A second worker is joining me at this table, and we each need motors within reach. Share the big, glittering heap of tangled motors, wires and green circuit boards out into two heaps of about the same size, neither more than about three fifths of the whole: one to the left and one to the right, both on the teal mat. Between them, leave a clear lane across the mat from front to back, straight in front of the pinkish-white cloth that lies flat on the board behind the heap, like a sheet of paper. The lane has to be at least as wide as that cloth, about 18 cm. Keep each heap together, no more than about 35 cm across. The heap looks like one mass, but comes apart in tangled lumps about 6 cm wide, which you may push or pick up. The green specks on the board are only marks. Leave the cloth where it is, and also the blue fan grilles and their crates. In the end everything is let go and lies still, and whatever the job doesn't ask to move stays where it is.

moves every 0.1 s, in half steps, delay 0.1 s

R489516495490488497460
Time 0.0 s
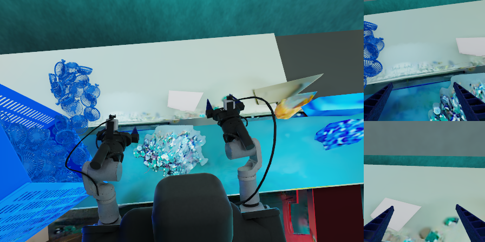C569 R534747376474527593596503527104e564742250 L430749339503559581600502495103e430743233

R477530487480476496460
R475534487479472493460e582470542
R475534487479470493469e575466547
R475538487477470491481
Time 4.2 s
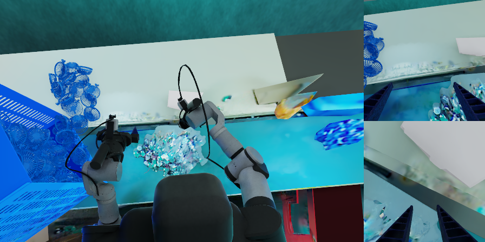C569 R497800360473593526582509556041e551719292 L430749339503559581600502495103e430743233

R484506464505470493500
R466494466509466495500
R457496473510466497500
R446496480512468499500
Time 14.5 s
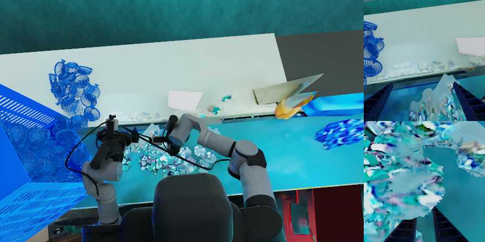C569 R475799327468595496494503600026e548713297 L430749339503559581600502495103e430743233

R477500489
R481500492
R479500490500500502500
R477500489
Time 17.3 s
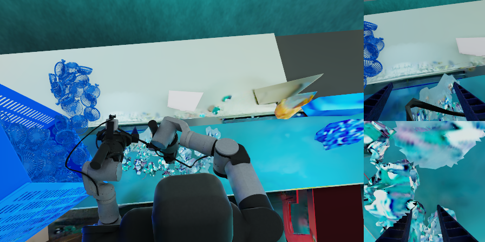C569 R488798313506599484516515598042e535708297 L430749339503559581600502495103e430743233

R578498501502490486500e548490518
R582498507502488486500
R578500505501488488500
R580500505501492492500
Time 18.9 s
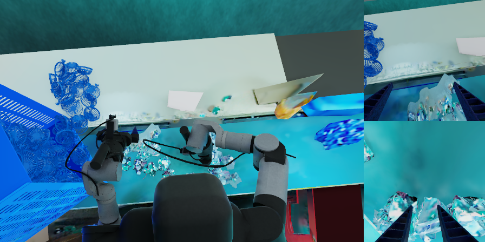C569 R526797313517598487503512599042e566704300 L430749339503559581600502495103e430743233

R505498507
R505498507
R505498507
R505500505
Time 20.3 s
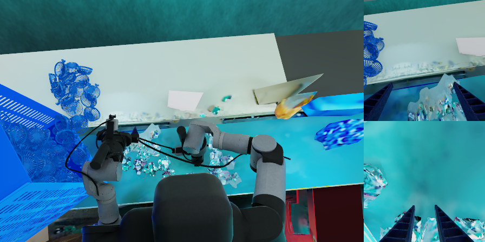C569 R513798313503599488504512599034e564706300 L430749339503559581600502495103e430743233

R421506489499502524500
R453504492500502514500
R453504492500502514500
R434504492500502520500
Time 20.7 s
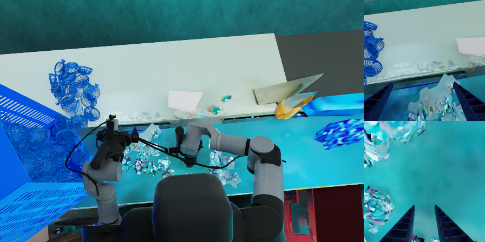C569 R502799312490599488504512599034e562709299 L430749339503559581600502495103e430743233

R421504489499502524500
R452504494500502514500e489522489
R452502494501498510500e481520490
R436502493501496512500
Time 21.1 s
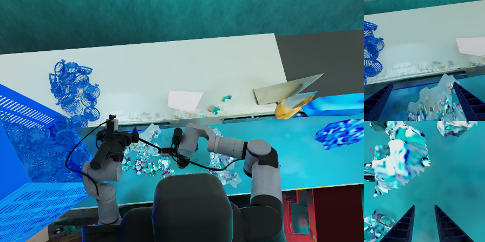C569 R488800310477597488503512599034e559712297 L430749339503559581600502495103e430743233

R449500492501496510500
R456500495501494506500
R444498496501492506500
R456496497502494504500
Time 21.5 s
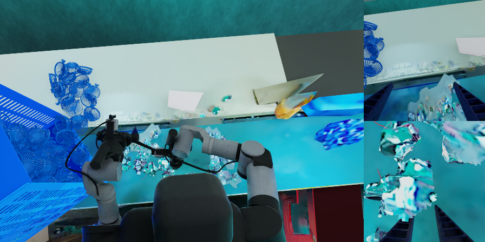C569 R479800309473596488498512599034e554714296 L430749339503559581600502495103e430743233

R464498498502496504500
R460498495504496504500
R455496493504496504500
R474498497
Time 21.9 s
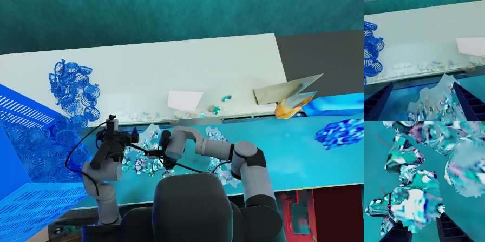C569 R472800309471595489496510599034e549714296 L430749339503559581600502495103e430743233

R478498497
R476498497502498502500
R474498495
R478498495
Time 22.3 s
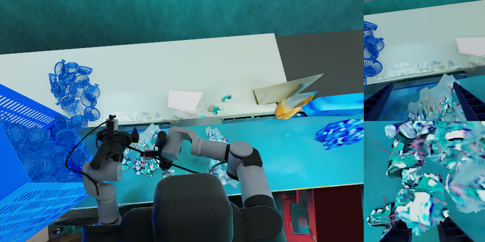C569 R468799309470595489495509599034e545714296 L430749339503559581600502495103e430743233

R478498495502498502500
R478498495
R480498496
R482498496
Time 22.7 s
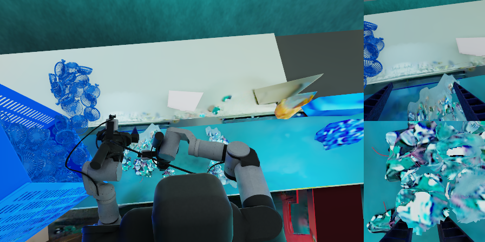C569 R465799308470595490494509599034e543714296 L430749339503559581600502495103e430743233

R488498497
R492498497e501492506
R494498497e501492506
R496498498
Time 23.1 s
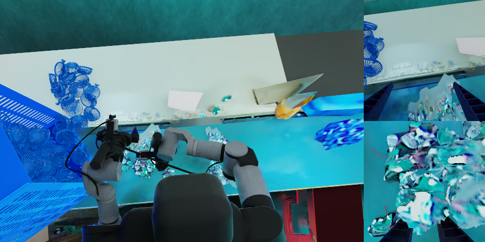C569 R464799308470595490494509599034e542714296 L430749339503559581600502495103e430743233

hold
hold
R512500479497510494500
R527500459494518483500
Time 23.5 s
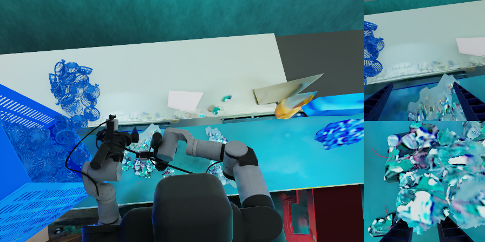C569 R465799307471595490498510600034e542714296 L430749339503559581600502495103e430743233

R521502438494518483500
R504504428497518488500
R499504441497510494500
R516504450499504490500
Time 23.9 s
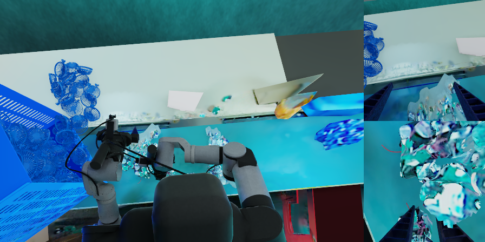C569 R467799295478597490511512599034e541715295 L430749339503559581600502495103e430743233

R536504452502506482500
R545504445502502480500
R552504452502502480500
R554504466504488482500
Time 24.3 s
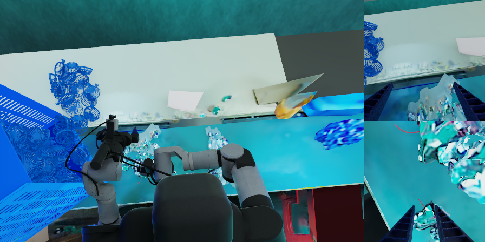C569 R475799286490599493517509598034e540715294 L430749339503559581600502495103e430743233

R555504480506474483500e499484512
R555504496506468483500e498478516
R556502504506464485500
R563502513506470487500
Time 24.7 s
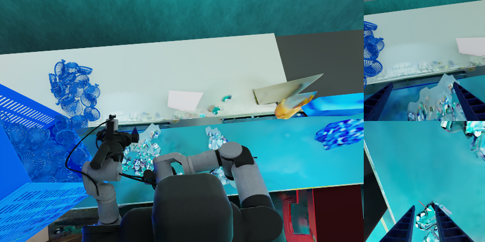C569 R484800283501600496496504600034e541713296 L430749339503559581600502495103e430743233

R568500518504476486500
R570500524503480488500
R567500526503480490500
R567500526503480488500
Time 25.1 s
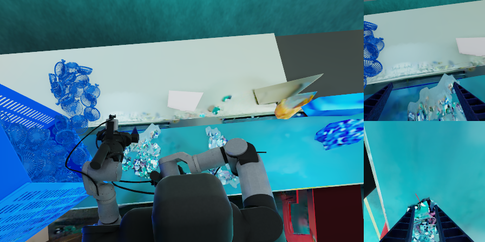C569 R497799287508600499480503598034e547710298 L430749339503559581600502495103e430743233

R567500526503480488500
R569500528503480488500
R571500530503482488500
R569500528503488492500
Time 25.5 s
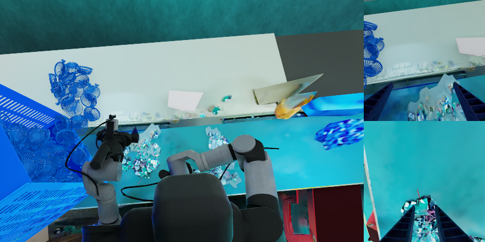C569 R508799292514599502467503594034e553707301 L430749339503559581600502495103e430743233

R573502531503494492500
R575502531503496492500
R573502529503498494500
R500500500500500500500
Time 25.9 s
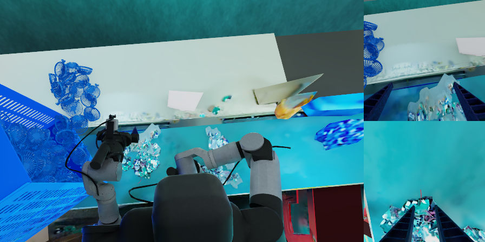C569 R518798297515599504464501593034e559704301 L430749339503559581600502495103e430743233

R500500500500500500500
R485500492497496506500
R519500512
R504502498
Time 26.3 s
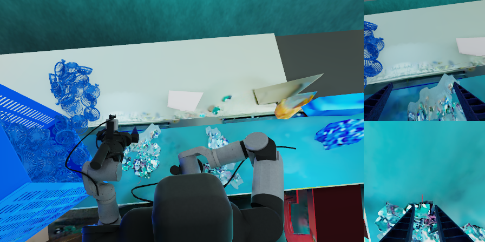C569 R516798297514599504464501593034e561704302 L430749339503559581600502495103e430743233

R504502498
R492504479499500490524
R482508462500500482524
R495512453504496482514
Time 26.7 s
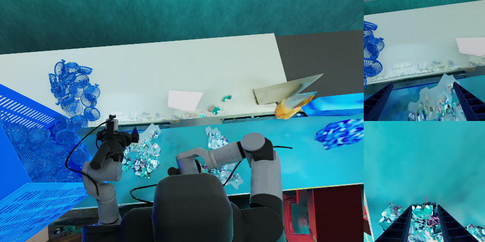C569 R514799293520598504464504593056e557706301 L430749339503559581600502495103e430743233

R525514457508494485500
R541508477505502491500
R544500499502512496500e525484509
R550494522502518498500e537472512
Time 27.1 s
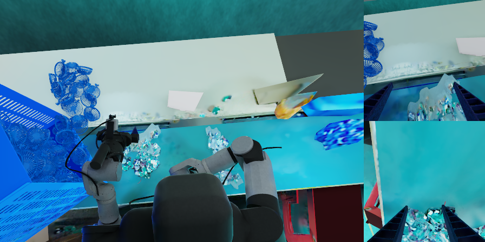C569 R521801288527596507466503594057e554708300 L430749339503559581600502495103e430743233

R548492524502516498500
R552492524504518498500
R552494524504518498500
R554494522502516498500
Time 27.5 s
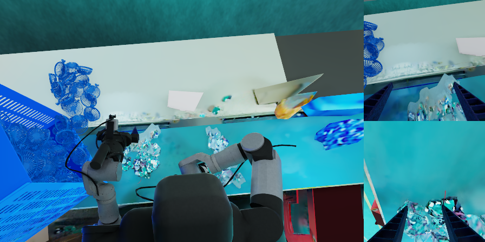C569 R530799292527596505477502597057e562704301 L430749339503559581600502495103e430743233

R552494522502518498500
R506494519504514500500
R454494513503510506500
R432492510503508508500
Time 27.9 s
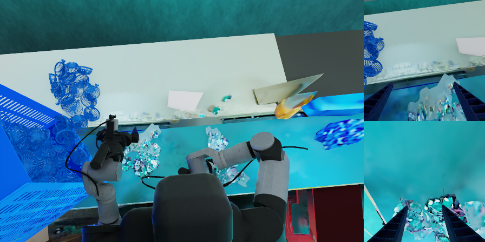C569 R531798295526597504486500599057e566702302 L430749339503559581600502495103e430743233

R446494534503512508500
R456496553505512509500
R458496566507514507500
R464498564505512507500
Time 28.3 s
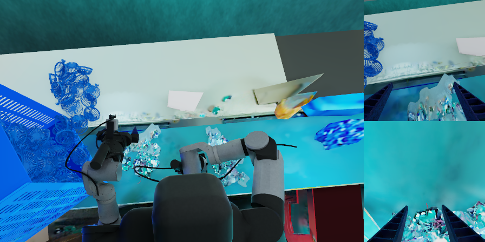C569 R521797303521598505494497600057e561702302 L430749339503559581600502495103e430743233

R474498571505512509500
R479498574505514507500
R488498549504510504500
R490500549502508504500
